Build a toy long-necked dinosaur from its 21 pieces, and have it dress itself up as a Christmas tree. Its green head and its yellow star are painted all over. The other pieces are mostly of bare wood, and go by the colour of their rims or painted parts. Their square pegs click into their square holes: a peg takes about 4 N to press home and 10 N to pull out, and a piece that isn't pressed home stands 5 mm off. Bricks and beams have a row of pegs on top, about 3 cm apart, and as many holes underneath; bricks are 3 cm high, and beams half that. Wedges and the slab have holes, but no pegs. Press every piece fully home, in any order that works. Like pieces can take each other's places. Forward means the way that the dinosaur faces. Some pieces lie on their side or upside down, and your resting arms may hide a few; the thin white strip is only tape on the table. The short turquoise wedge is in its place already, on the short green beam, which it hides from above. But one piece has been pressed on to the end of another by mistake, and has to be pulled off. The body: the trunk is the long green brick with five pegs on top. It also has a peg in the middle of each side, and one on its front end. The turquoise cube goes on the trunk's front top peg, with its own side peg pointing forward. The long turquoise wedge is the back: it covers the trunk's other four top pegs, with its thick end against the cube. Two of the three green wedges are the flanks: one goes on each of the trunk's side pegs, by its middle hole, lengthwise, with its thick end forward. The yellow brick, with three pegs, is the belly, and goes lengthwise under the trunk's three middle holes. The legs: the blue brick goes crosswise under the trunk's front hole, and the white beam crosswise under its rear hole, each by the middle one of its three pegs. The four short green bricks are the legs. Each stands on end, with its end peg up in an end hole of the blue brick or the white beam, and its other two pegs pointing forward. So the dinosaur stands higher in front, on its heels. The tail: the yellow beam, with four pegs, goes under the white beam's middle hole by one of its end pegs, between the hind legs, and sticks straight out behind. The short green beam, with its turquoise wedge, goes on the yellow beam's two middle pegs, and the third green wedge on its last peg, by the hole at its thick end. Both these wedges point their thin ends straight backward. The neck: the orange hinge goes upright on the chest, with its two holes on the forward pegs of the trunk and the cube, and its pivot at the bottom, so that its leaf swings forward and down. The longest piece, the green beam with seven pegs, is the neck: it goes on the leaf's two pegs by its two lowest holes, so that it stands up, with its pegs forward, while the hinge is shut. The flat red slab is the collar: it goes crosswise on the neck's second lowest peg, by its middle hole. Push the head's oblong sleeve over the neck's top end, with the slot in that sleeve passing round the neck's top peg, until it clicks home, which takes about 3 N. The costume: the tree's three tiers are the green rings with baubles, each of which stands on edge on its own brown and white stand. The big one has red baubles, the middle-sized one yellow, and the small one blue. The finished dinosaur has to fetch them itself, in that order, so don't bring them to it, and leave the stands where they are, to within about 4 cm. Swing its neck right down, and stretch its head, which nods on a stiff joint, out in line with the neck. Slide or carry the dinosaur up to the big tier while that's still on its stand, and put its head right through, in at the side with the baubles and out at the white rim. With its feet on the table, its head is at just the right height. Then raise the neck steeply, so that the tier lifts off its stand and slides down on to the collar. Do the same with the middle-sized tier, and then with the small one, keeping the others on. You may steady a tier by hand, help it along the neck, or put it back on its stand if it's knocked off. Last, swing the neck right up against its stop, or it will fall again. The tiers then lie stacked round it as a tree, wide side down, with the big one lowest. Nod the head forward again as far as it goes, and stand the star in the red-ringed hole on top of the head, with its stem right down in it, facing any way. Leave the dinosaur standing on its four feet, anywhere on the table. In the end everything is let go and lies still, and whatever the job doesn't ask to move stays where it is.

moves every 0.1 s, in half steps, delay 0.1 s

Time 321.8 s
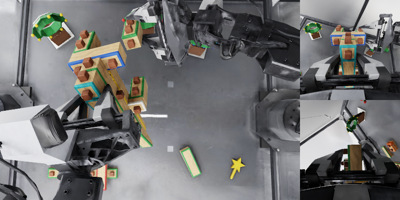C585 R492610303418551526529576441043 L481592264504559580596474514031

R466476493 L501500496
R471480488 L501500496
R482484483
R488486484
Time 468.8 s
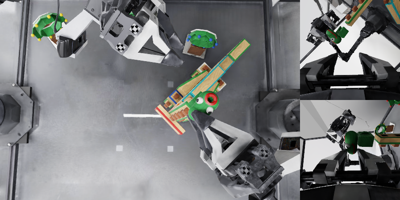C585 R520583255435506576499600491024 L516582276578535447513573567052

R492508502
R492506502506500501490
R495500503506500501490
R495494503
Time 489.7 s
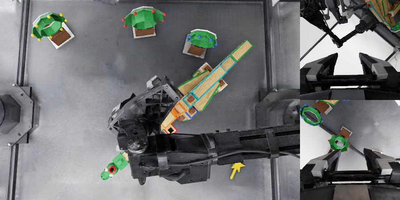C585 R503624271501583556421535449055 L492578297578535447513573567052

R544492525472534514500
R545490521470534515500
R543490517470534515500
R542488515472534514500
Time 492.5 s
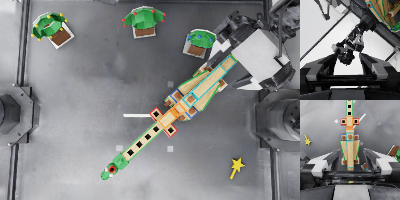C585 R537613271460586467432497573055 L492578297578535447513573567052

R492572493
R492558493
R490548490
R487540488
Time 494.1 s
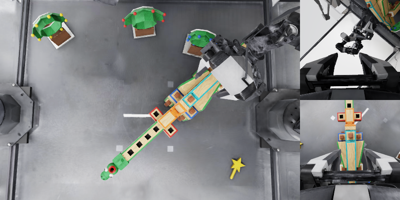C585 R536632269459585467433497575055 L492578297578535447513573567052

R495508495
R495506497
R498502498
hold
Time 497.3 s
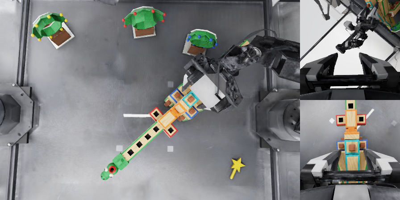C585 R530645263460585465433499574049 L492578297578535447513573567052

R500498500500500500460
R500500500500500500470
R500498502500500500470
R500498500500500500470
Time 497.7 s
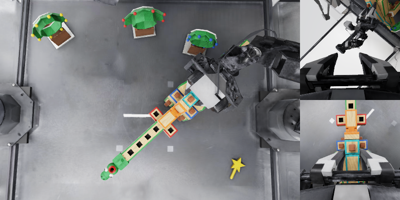C585 R530645263460585465433499574031 L492578297578535447513573567052

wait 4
R481476496500506502490 L494520501513502503500
R463454490498512502490 L488538501526506505500
R454444487499514504490 L485540497526506505500
R439438483500524508490 L481546496530508506500
R428438481500534510490 L476552493537510508500
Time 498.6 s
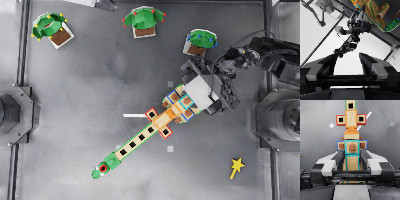C585 R525641260460586468440502580031 L490585298575544451514562577052

R444450486502526510490 L482538494526506507500
R448452485503526512490 L484540491528508506500
R446452487503536512490 L481550490534510507500
R439446485503542512490 L477562489541512508500
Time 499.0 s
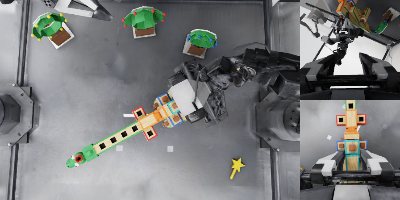C585 R516637258454586477458502591031 L487593299571556458516546587052

R440442480503542514490 L476566491543512509500
R448448479503540514490 L474566493543512509500
R455454479505538513490 L474564493543512509500
R461458482505538513490 L476564493543512509500
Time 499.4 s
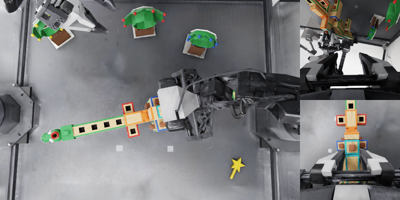C585 R510634254449585488481502598031 L484602299567567468520526595052

R464462483505536513490 L476568493543512511500
R467466481506534511490 L476566493543512509500
R469466482506534511490 L474566493545512509500
R471466478506536511490 L474568495545512509500
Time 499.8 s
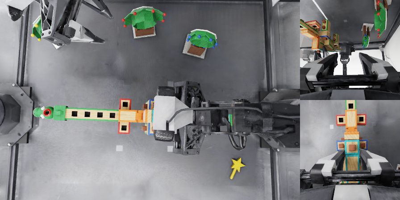C585 R507633251448585504509501600031 L479615299561577485525499597052

R471468478506536509490 L474568495545514511500
R471468478506536509490 L483546496530510508500
R471466478506540509490 L490524494515506505500
R471468480506540511490 L495512495507504503500
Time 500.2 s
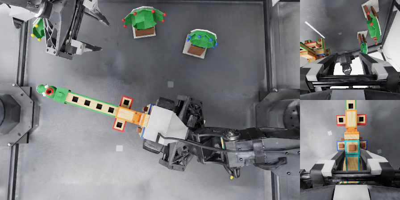C585 R504633247452586519535499594031 L477622299558581497529482594052

R473466477506540511490 L497508495
R473466477504540509490 L497506497
R473466477504540509490 L497506495
R477470478504542509490 L497508495
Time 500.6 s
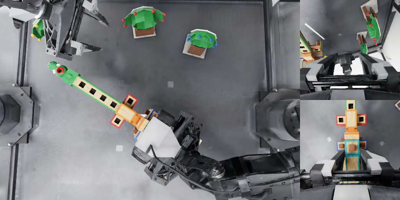C585 R502633243460586532559498581031 L476623299558581497530482593052

R481472478504542509490 L499502496
R487474476504542509490
R491478477504542507490
R497484476502542508490
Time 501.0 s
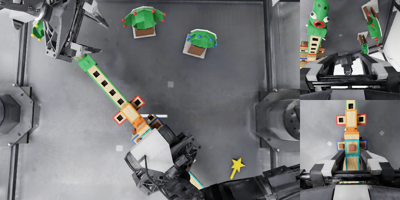C585 R502634239471586543579496561031 L476623298558582497531481593052

R503488477502542508490
R509490476500542508490
R513496475499542506490
R520502471499542506490
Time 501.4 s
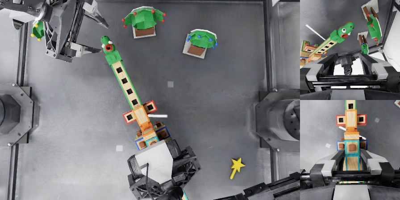C585 R506638235484586549592496538031 L476623298558582497531481593052

R524508470497542507490
R514496481500526508490
R510498498499516506490
R506500511498510509490
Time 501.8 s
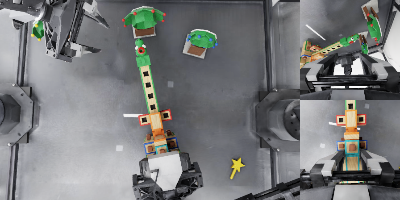C585 R511642230494587549598496520031 L476623298558582497531481593052

R506504519500508508490
R502498526499506506490
R495488534501504506490
R494488536501504506490
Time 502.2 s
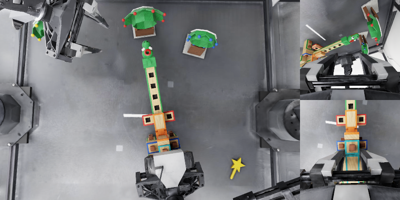C585 R512645231494587548598497517031 L476623298558582497531481593052

R491490541501504506490
R491490543503504505490
R491492545505504503490
R490494547505504503490
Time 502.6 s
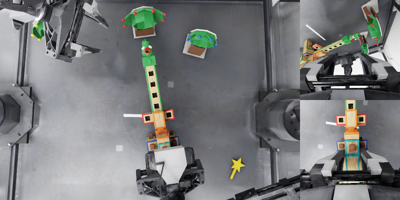C585 R512645232493588547598498518031 L476623298558582497531481593052

R491494545505504503490
R491492543505506505490
R491492543505506503490
R492492541505506503490
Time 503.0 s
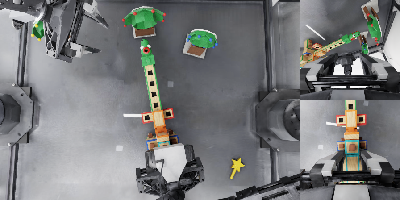C585 R512645233493588547598498519031 L476623298558582497531481593052

R492492541505506503490
R492492541505506503490
R492492539505506503490
R492492541505506503490
R492492539505506503490
R494486530505504503490
R496480521502504502490
R495474513
R494468510
R488468513
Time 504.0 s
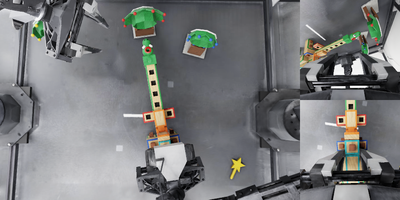C585 R513645234496588547599496517031 L476623298558582497531481593052

R485468518503502505490
R482470522504504507490
R482472522504504507490
R483474518504502507490
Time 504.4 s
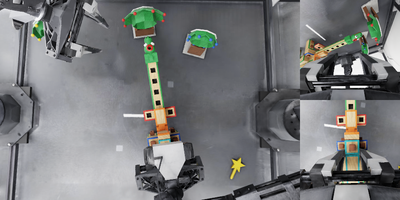C585 R512644235497588548599495516031 L476623298558582497531481593052

R487474513504500507490
R488474509504500507490
R488474511504500507490
R490478510504500507490
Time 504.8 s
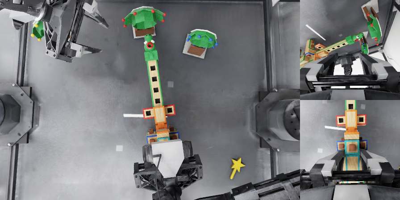C585 R512643236497587548599496515031 L476623298558582497531481593052

R493482506
R497486505
R498490500
R500490500
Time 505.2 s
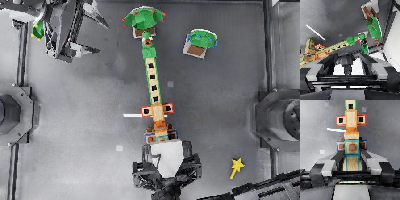C585 R511642237495587550599497515031 L476623298558582497531481593052

R500492500
R500492500
R500496500
hold
hold
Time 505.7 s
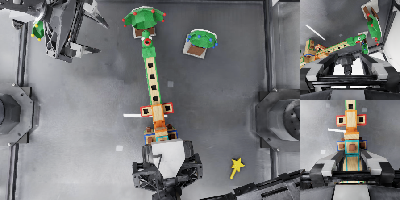C585 R510641237494587549599498515031 L476623298558582497531481593052

hold
R498506509
R496514519
R493514534
R494512548
R495508554
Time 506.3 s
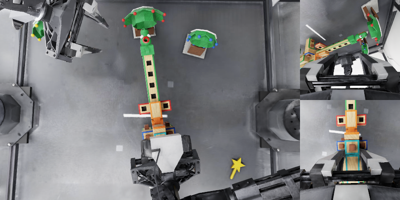C585 R509642241493587549599500514031 L476623298558582497531481593052

R498506556
R497506554
R497506554
R497504552
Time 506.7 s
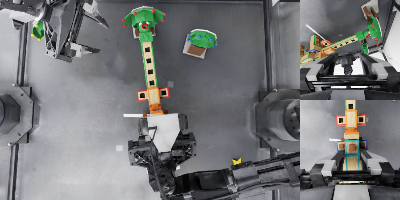C585 R508642249493587549599500514031 L476623298558582497531481593052

R497504552
R497506552
R499506551
R499508551
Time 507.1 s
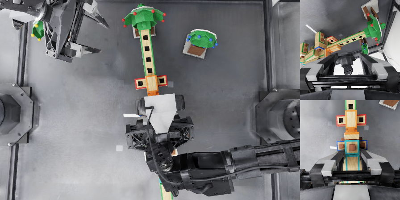C585 R506642260493587549599500514031 L476623298558582497531481593052

R497506552
R497506552
R497504552502498500490
R499502543510498500490
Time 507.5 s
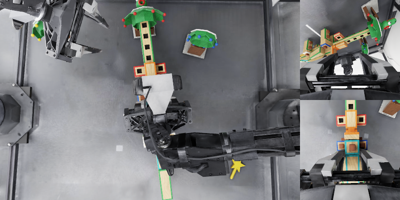C585 R505642269493587549599500514031 L476623298558582497531481593052

R499494531516498500490
R501488514520498500490
R502482502523498501490
R503472493527498502490
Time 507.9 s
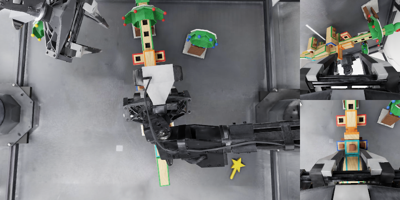C585 R505640274492582557599500513031 L476623298558582497531481593052

R502466491529498502490
R504452489533496501490
R502442491535498503490
R501432485538498506490
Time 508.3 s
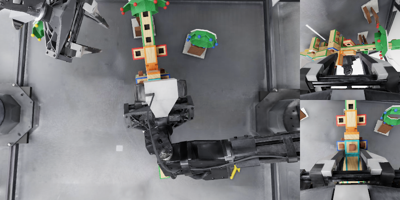C585 R505633273492571570599499513031 L476623298558582497531481593052

R500426482539498508490
R500424473540498506490
R501424467540498506490
R501426457541498508490
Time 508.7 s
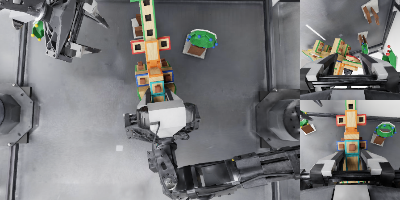C585 R506621270490554583599498513031 L476623298558582497531481593052

R501434451540498506490
R500460463527498502490
R495490479516498499490
R492508492510500498490
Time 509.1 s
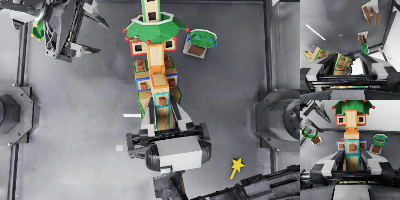C585 R507609264487539591599500514031 L476623298558582497531481593052

R491510498507500496490
R491510498507500496490
R491510498507500496490
R493510497505500497490
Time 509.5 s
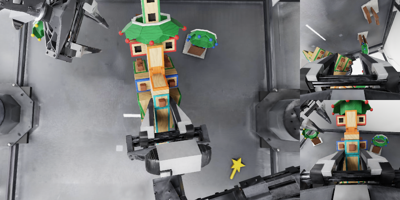C585 R507610264487537592599500514031 L476623298558582497531481593052

R496504499
hold
hold
hold
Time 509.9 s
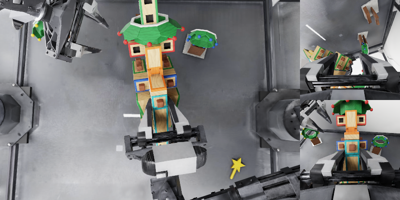C585 R506610264487536592599499514031 L476623298558582497531481593052

hold
R494512491491494498490 L469504499502506498500
R486524483483486498490 L442504496505510495500
R480536476478482494490 L418506498507512492500
R487524480483486496490 L437508502505506495500
R489524480482486494490 L438508499505506495500
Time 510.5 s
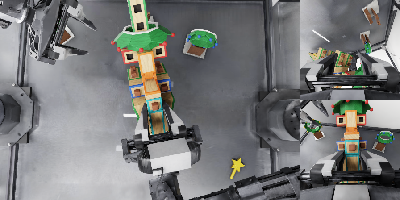C585 R503615261482544588598499521031 L466623297561579497537476590052

R489526476480482494490 L429514495505512497500
R486528472476480493490 L418512498507512494500
R491518479481486496490 L437510502503506495500
R491518479480486494490 L438512497501506496500
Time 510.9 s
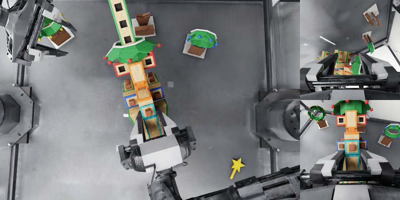C585 R500621257476554581595498530031 L454624297563577496543470585052

R489518480478484494490 L431514495503512495500
R487522476476480493490 L419514495505512495500
R491512486481486496490 L440514499501506496500
R491512486481488496490 L439514495501508496500
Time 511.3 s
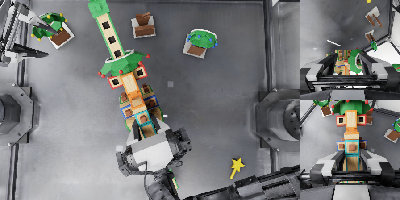C585 R497626253472563572592497539031 L442625296565576495548464580052

R488514482478486494490 L433514492503512495500
R483518477474482493490 L417514494503512493500
R488510482479488496490 L442512498499506496500
R486510481478488494490 L444512496499508494500
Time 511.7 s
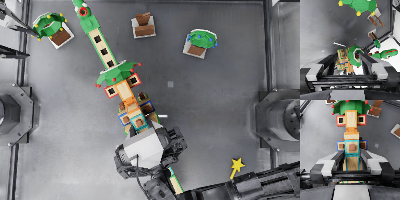C585 R495630250470571564589496546031 L431626295567574493552460575052

R481514478478484493490 L437512491503514493500
R476522473476482491490 L421514495503512493500
R473530471475482489490 L417514494502510491500
R471532471475482487490 L420514491500512492500
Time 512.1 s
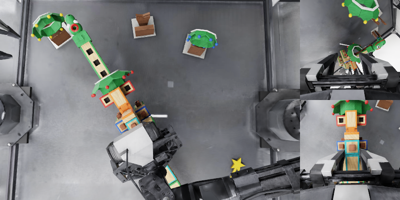C585 R491635247469580552583496555031 L418627294569572491558453567052

R474530475475484489490 L428514491498510492500
R477520480480490494490 L447512493497508495500
R477514497485494497490 L471508496497504495500
R475510509490496500490 L489504498
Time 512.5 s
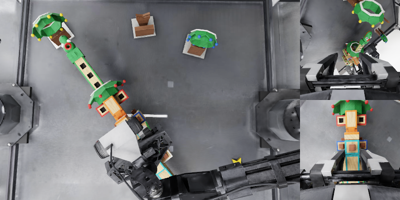C585 R487639244471586543579496561031 L408629292570571489560451563052

R475508516492498502490 L498504500
R482504512494500501490 L498504500
R485502507492500502490 L498504500
R486502501492498502490 L498504500
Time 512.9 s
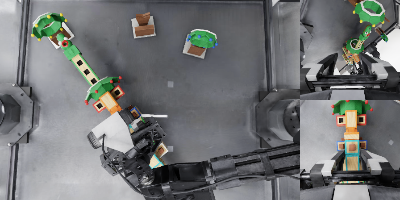C585 R485641249472586542579496561031 L407629292570570488560451563052

R484500501493498504490
R484500503495498503490
R485498505495498503490
R485500505495498503490
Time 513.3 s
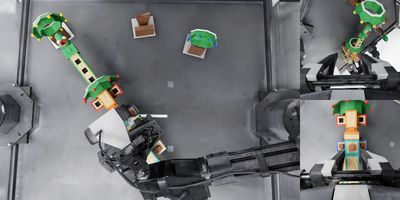C585 R483642250472586542579496562031 L407629293571569488559451564052

R486496503493498504490
R489496498493498504490
R492496493495500503490
R494494491495500503490
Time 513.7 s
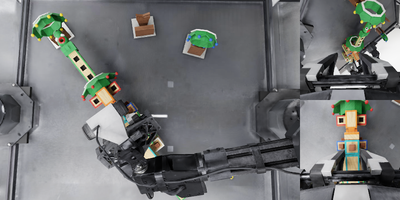C585 R482643252472586542579496562031 L407629292571569487559451564052

R496494491495498503490
R496494491495498503490
R496494491495498503490
R499492494
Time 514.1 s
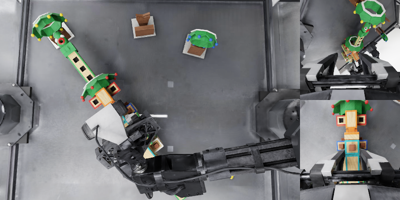C585 R482643251471587541579497562031 L407629292571569487559451564052

R500494498
R498492498
R498492498
R500492500
R500494500
R500494500
R491494514
R478494529
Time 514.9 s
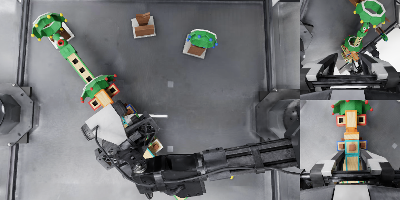C585 R481643250471587539578498563031 L407629292571569487559451564052

R470496541
R466506552
R466518550
R469524544
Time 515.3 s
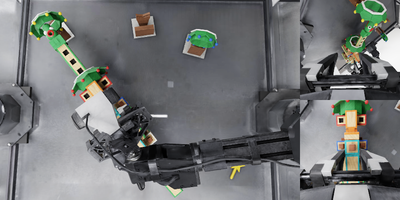C585 R475639258468586539578500563031 L407629292571569487559451564052

R468524542
R468524540
R466522542
R467522544
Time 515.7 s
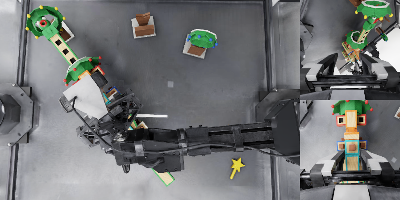C585 R470639265468586539578500563031 L407629292571569487559451564052

R467522544
R466520542
R467518544
R469518544
